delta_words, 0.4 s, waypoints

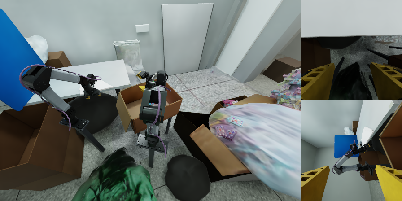R -80 464 616, -88 9 46, 8 100 -4, 92. L -525 695 690, -12 95 28, 93 1 37, 71. Camera 715, 0 74 68, 100 -1 0

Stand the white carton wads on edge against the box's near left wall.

R right 0 tipaway 0 open 1 L up 6 away 13 tipaway 3 close 1
